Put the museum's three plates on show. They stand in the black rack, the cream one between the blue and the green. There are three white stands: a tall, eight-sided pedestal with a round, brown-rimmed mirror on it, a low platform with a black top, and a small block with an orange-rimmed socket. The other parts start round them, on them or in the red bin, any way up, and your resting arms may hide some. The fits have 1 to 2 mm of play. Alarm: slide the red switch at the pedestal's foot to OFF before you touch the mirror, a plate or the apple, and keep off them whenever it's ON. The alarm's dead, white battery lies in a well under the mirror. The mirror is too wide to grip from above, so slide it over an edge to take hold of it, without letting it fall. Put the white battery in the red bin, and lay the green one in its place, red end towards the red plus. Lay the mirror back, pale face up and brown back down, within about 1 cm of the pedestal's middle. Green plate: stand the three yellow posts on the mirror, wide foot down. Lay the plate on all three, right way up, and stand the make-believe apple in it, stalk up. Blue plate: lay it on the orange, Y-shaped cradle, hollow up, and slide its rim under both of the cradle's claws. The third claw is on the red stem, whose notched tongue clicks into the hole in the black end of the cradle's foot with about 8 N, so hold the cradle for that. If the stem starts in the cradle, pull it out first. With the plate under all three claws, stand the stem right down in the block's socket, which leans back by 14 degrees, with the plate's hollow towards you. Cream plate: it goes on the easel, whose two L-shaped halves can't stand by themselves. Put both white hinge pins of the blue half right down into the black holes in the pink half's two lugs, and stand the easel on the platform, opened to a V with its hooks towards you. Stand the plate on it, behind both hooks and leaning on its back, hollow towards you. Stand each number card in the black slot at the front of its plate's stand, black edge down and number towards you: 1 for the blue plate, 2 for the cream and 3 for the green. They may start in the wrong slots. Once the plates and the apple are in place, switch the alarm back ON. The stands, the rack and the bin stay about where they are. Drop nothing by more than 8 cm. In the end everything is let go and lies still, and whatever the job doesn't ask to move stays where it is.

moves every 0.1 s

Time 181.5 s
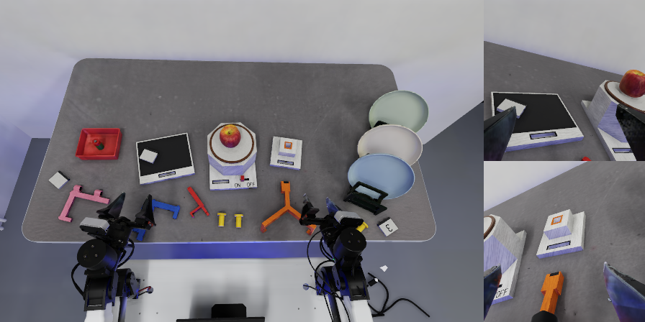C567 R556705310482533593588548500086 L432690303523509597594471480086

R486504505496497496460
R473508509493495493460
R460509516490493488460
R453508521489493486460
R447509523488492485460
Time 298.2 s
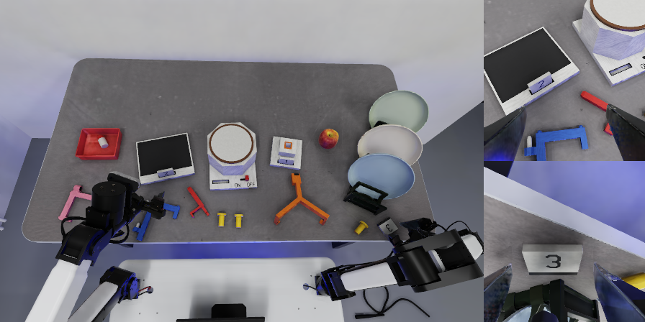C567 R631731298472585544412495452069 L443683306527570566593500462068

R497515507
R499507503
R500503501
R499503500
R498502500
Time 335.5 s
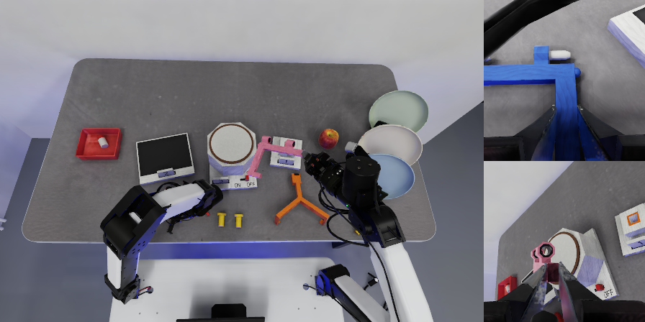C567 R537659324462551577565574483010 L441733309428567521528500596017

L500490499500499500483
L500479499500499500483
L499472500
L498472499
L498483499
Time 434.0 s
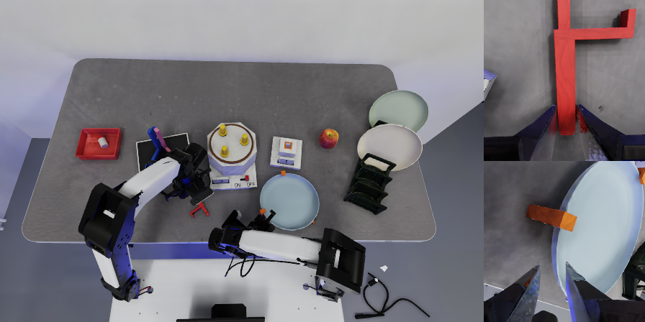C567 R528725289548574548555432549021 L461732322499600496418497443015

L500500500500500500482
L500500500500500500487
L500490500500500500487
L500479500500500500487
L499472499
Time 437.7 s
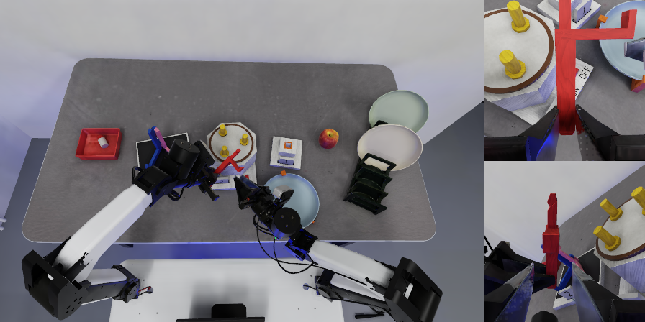C567 R496683316439508579552579532031 L485689321554576536554501416013

R500497499 L500499502
R500497499
R501497500
hold
hold
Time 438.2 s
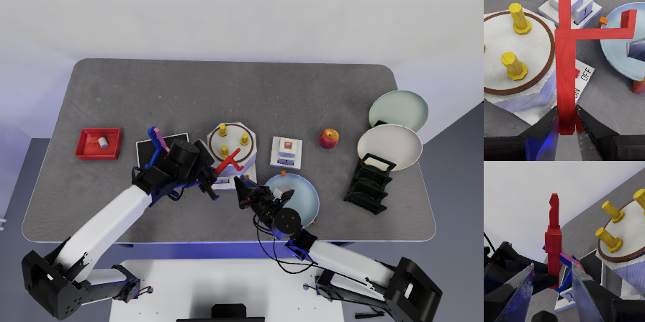C567 R496682316439507579551579533031 L485689321554576536554501416013

hold
R493500509500500501500
R486501518
R482498523
R482495523501500503500
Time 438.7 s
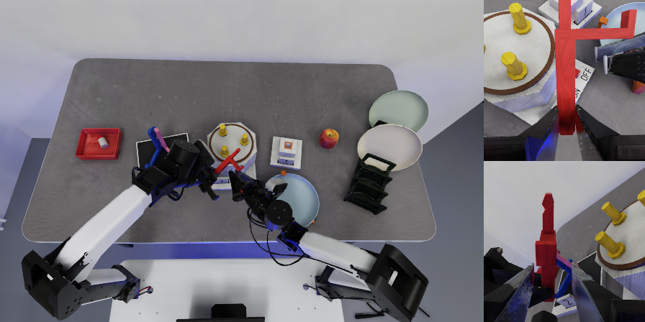C567 R491684322440507580552579532031 L485689321554576536554501416013

R483495521501500503500
R485496519
R491496511
R496497504
R498497501
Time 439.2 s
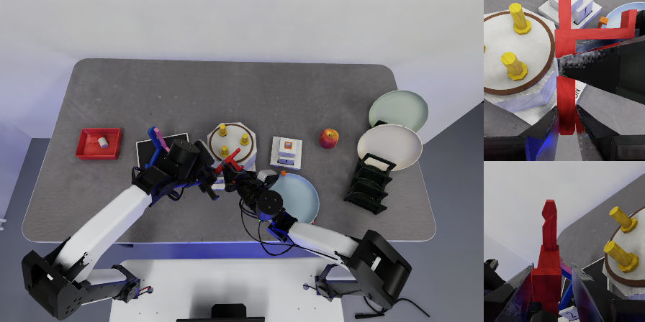C567 R487683327440506580551579532031 L485689321554576536554501416013

R498497501
R498497501
hold
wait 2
R501500499
R502500498
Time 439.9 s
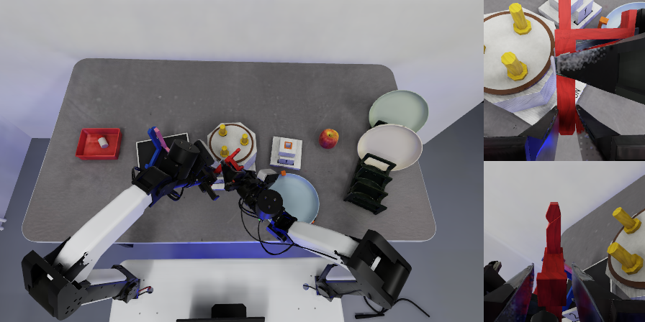C567 R487682328440505580550580533031 L485689321554576536554502416013

R502501498
R502502498
R501503499
R501502499
R501503499
R501503499
R501502499
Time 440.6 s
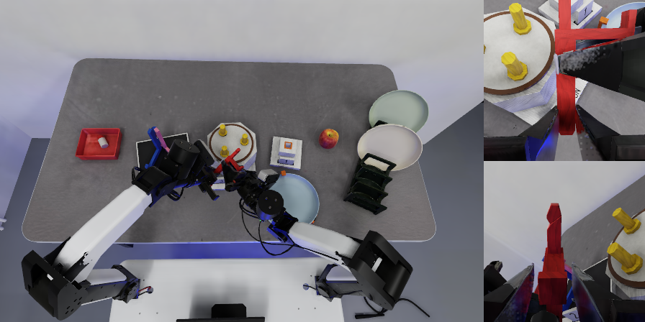C567 R487682327440505580550580533031 L485689321554576536554502416013

hold
hold
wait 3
R500500500499500500468
R500500500500500500468
R500500500500500500481
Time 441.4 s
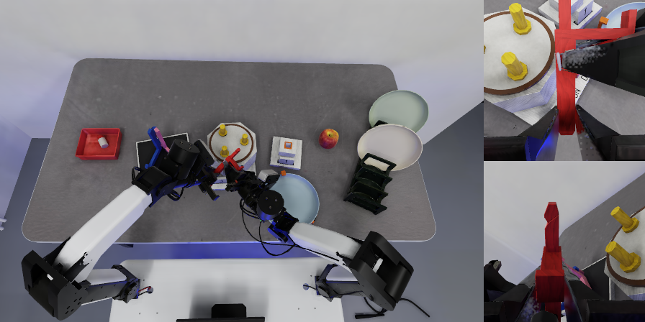C567 R487683327440506580550580532014 L485689321554576536554502416013

R499499500500499500487
R499499500500499500487
R499500500500500500487
hold
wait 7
L501500500500500500518
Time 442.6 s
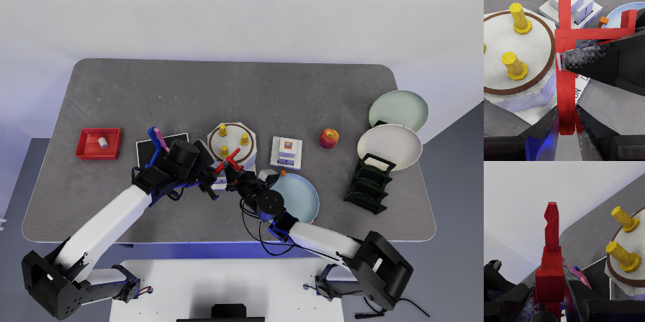C567 R487683327439506579550580532014 L485689322554576537555502416014

L501500500500500500518
L500499500500500500514
R501498500
R501498500 L492488494
L484477489
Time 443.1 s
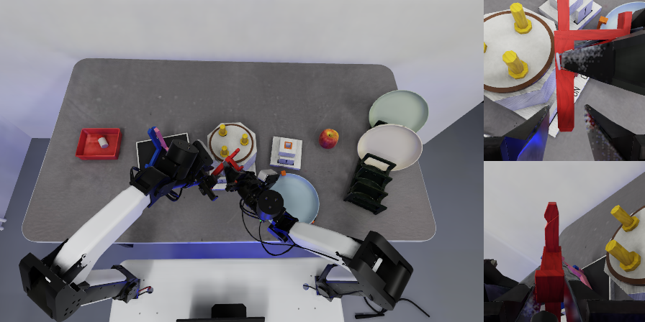C567 R487683327439506579550580532014 L484687320554576537555502416029

R517505497501498491490 L483471483499501500500
R533511493501496482490 L486473479498503501500
R552521486499492471490 L515502482498507502500
R560530480497489464490 L542527488498510501500
R563535474494486462490 L558543493498511501500
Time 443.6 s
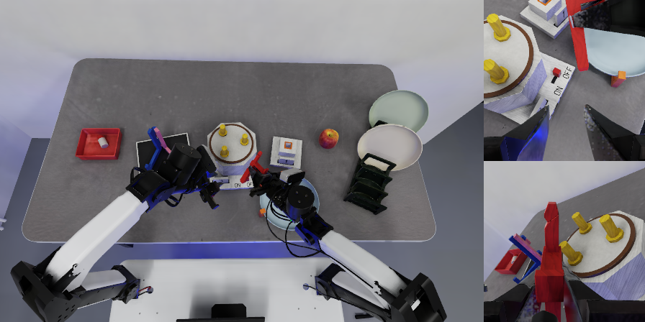C567 R509688323439526575572558538014 L490685314556577530546501411029

R562537469491484463490 L558541497500510500500
R560536464487483467490 L559538498501510500500
R559530461486482471490 L559538497500510500500
R558529457484482473490 L559538497500510500500
R558527455483481474490 L559538498500510499500
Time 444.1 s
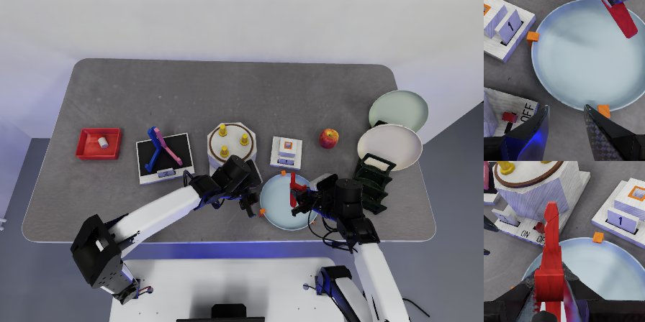C567 R543702309448567554584527547013 L518705313559578519530501404029

R557525454482480475490 L560538497500511499500
R557524454482480476490 L560539496500511500500
R554529456483478474490 L549532495500510500500
R554535459483476471490 L538526495500508500500
R548545466482474468490 L520514498500505500500
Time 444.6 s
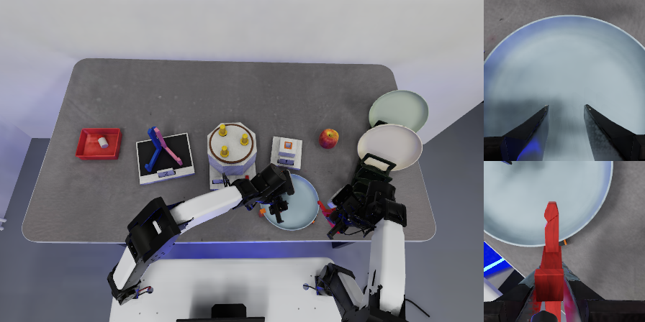C567 R573716291475595519575507566014 L540720312561578510515501401029

R542552473482473466490 L508507500
R530549482486477472490 L501503500
R522541489490482477490 L500503500
R511523496495490487490 L499504499
R504509498498496495490 L499504499
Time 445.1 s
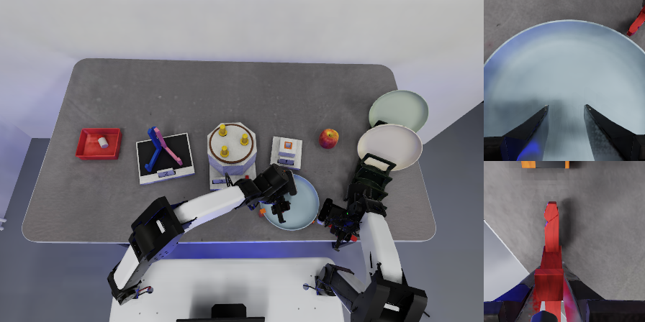C567 R587732285509600500553495585014 L542720312562578510514501401029

R500502498 L499504499
R498502496 L499503500
R498502496
R498501496
R498501497
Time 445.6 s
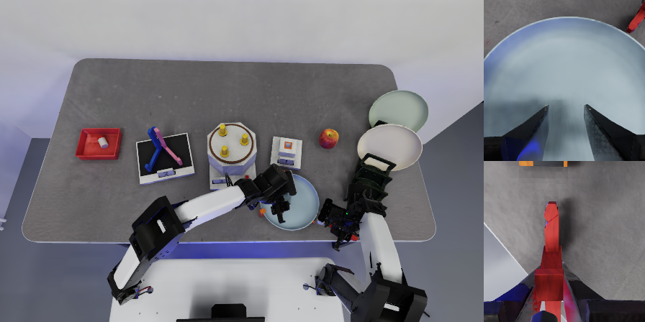C567 R587732285509600500552495585014 L541721312562578509514501401029

R498501498
R498501498
R499500499
hold
hold
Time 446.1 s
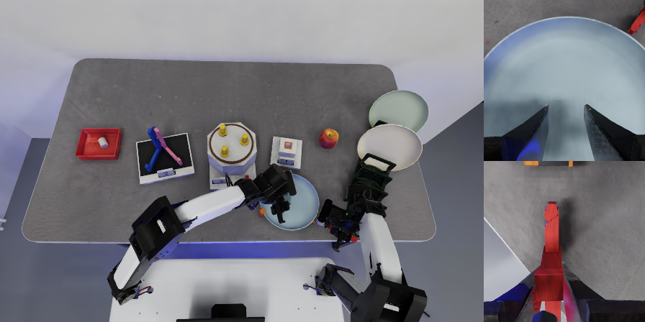C567 R587733284509600500552496585014 L541721312562578509514501401029

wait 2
R497504503 L500511500
R495509506500500501490 L500522500
R497507506 L495526499499499503500
R499503504 L490522498498499506500
L486519498498498508500
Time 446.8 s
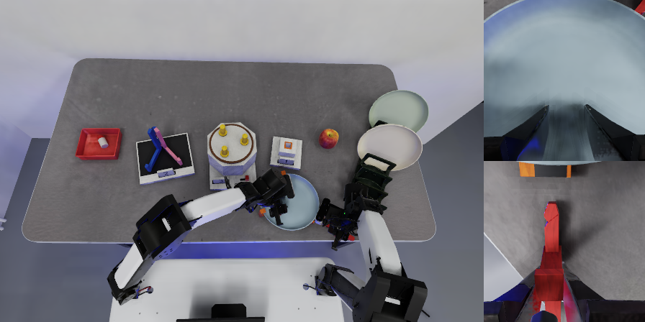C567 R586735286508600499552497585014 L541728311560580508514500401029

L480526496497498511500
L476531495496497513500
L471537493495497516500
L471536493496497515500
L472535494496497515500
L473534494496497515500
L472534494496497515500
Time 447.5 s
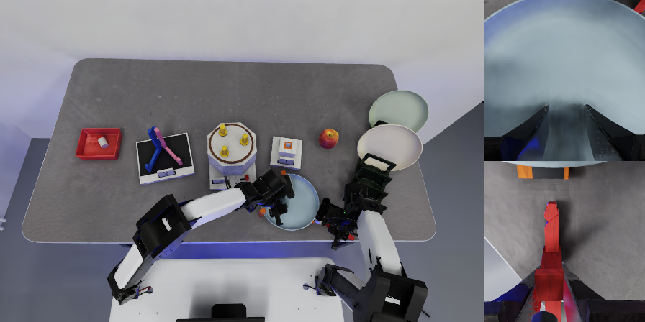C567 R586735286508600500552496585014 L541728311560580508513499401029

L472534494496497515500
L473534494496497515500
L472534494496497515500
L472534494496497515500
R496501502 L472534494496497515500
R491501504499499500490 L472535493496497515500
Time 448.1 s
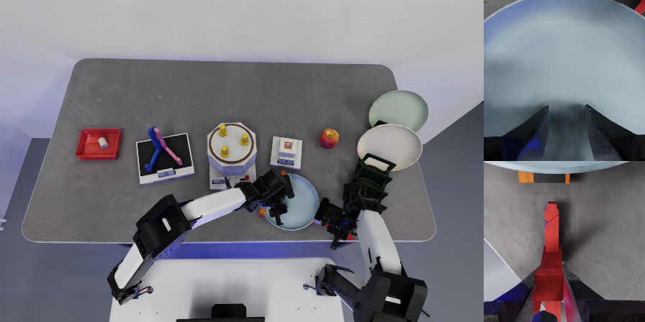C567 R585735286507600499552497586014 L541728311560580508513499401029

R490501504 L472535493496497515500
R493500505 L472535493496497515500
R495498506 L472535493495497515500
R495498507 L472535493495497515500
R492498508 L472535493495497515500
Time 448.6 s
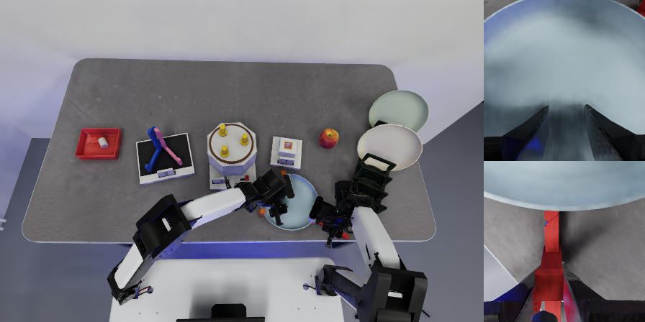C567 R582735287509600497551498586014 L541728311560580508513499401029

R488499510 L472535493496497515500
R489499509502501503490 L472535493496497515500
R489500509504501506490 L472534493496497515500
R489500509504500507490 L472535493495497515500
R489500509504500506490 L472535493495497515500
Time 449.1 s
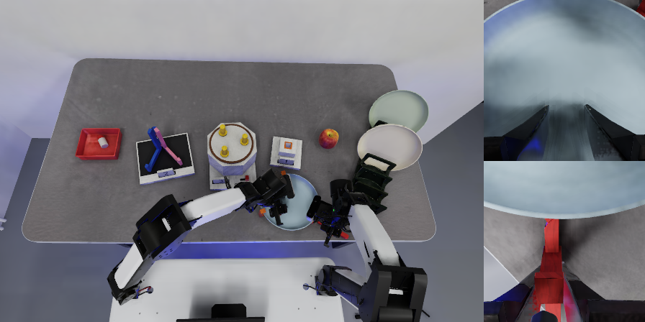C567 R581735287512599495552497585014 L541728311560579508513500401029

R490500509503500506490 L472535493495497515500
R490500509503499506490 L472535493495497515500
R490500509504499506490 L472535493495497515500
R490500509504500506490 L472535493496497515500
R490500509504500506490 L472534493496497515500
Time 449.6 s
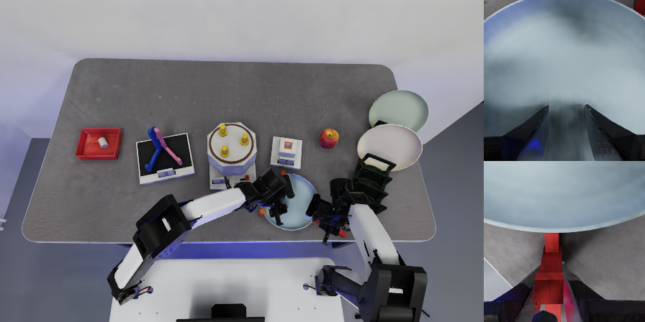C567 R580735289509600498553497585014 L541728311560579508513499401029

R496499503 L472534493496497515500
R498499502 L472535493495497516500
R498499502 L472535493495497516500
R498499502 L472535493496497515500
R498499501 L472535493496497515500
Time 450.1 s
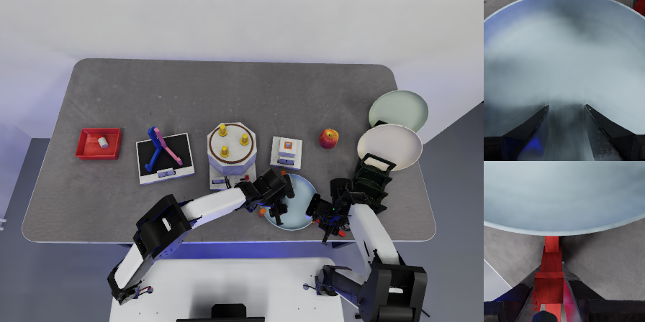C567 R579735289508600498553498585014 L541728311560580508513499401029

R498499501 L472535493496497515500
R498499501 L472534493496497515500
R498499501 L472535493496497515500
R495500503 L472535493496497515500
R491500505 L472534493495497515500
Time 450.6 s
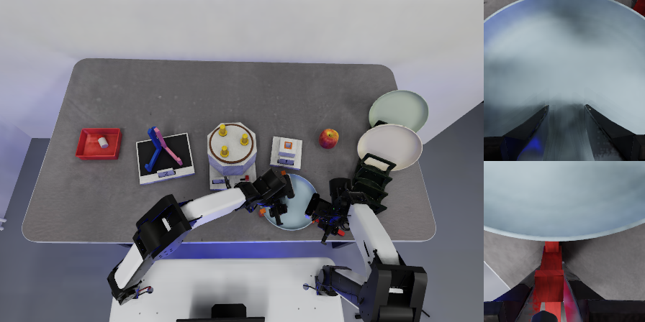C567 R578735290507600499552498585014 L541728311560580508513499401029

R488500508501500502490 L474534491495498514500
R488499508502500503490 L477533489494499513500
R484499510503500506490 L479531486494500512500
R480499513504500508490 L481531484493500511500
R478498515505499510490 L482530484493500511500
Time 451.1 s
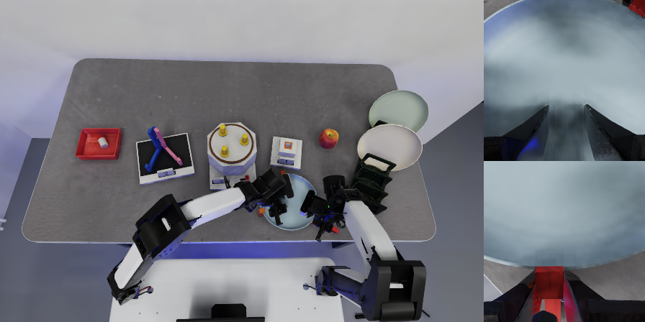C567 R574735292504600499552498585014 L540728311560579507513499401029

R479498516505499509490 L484529483493501510500
R480497516506499509490 L483530483493501510500
R482498515506499509490 L483529483493501510500
R491499508503499504490 L479532487494499512500
R498500503501500500490 L475534491495498514500
R506500497499500496490 L472535495496496516500
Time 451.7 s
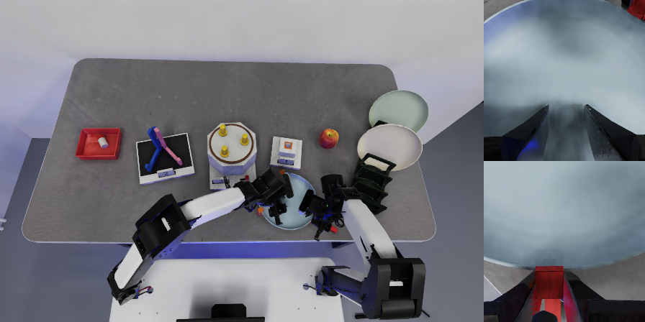C567 R573735292504600499553499585014 L540728311560579507513499401030

R514501491497500492490 L468537498497495517500
R514501492497500492490 L468537497497495517500
R513501493497500492490 L470536496497496517500
R512501493497500493490 L470536495497496517500
R512501493497500493490 L470536495497496516500
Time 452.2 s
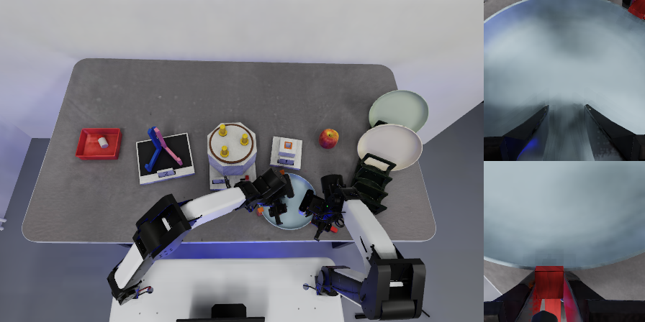C567 R573735292504600499553499585014 L540728311560580508514499401030

R512501493497500493490 L470536495497496516500
R512501493497500493490 L470536496497496516500
R511501494497500493490 L470536495496496516500
R511500494497500493490 L470536495497496516500
R511500494497500493490 L470536495497496516500
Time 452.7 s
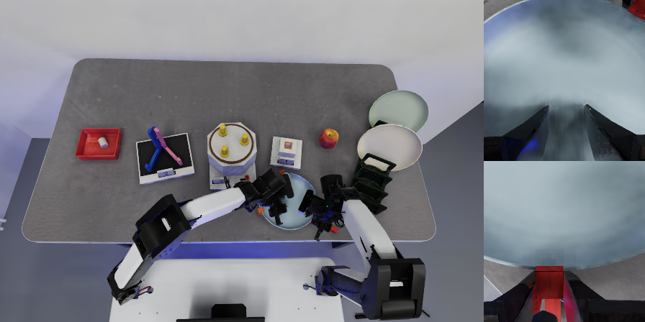C567 R573735292505600499552498585014 L540728311560580508514500401030

R511500494498500494490 L470536496496496517500
R511500494498500494490 L470536495496496517500
R510500495497500494490 L470536495497496516500
R509501494497500495490 L469536495497496516500
R509501494497500495490 L469536496497496516500
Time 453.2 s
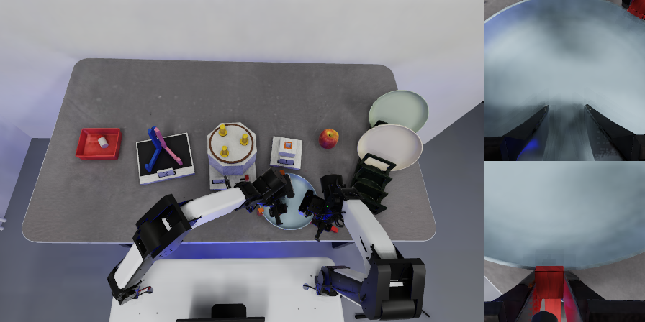C567 R573735292505600499552498585014 L540728311560580508513500401030

R509501494498500495490 L469536496496496517500
R509500494498500495490 L469536496496496517500
R509500495498500495490 L469536496497496517500
R509501495497500495490 L469536496497496516500
R509501494497500495490 L469536496497496516500
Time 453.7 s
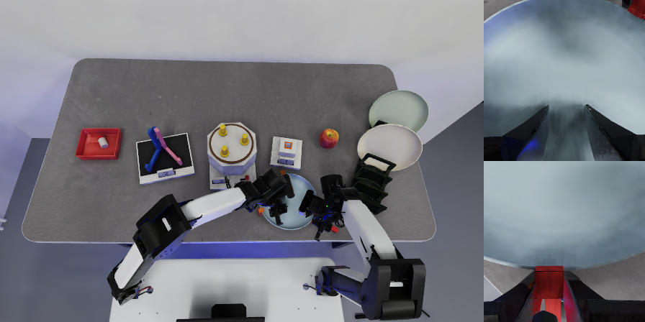C567 R573735292505600499552498585014 L540728311560580508513499401030

R506501496498500496490 L477526497498497512500
R503501499499501498490 L486515499499498507500
R500501501500501500490 L496503500500499502500
R497501503501501501490 L505491502501500497500
R497501502 L495471500501499497500
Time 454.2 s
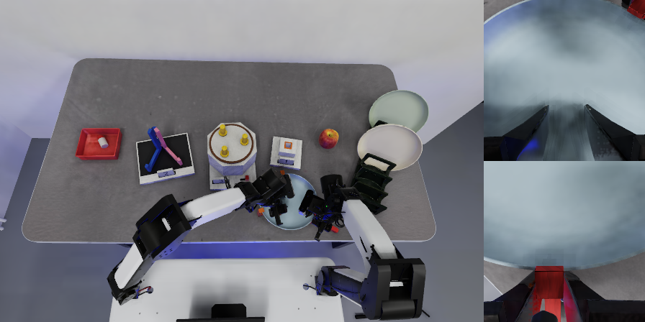C567 R574735292506600499552498585014 L540727311560580508513499401030

R497501502 L485452499
R495501503502501502490 L464449499501492497500
R495501503502501503490 L447462499501485498500
R495501503501501503490 L435475501501479499500
R494501503501500503490 L435476503502477498500
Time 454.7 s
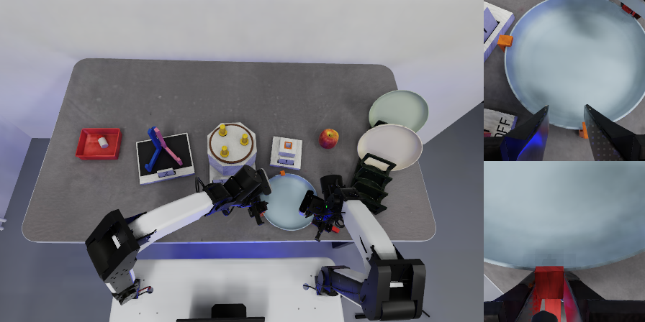C567 R574735292507600499552497585014 L519710309559578520531500405030

R495494503505500508490 L435474504503477496500
R495486504508500513490 L436475504503477496500
R495483504511499518490 L435475504503477497500
R493484504513498522490 L433476503502477498500
R490483509515499523490 L432477502502477498500
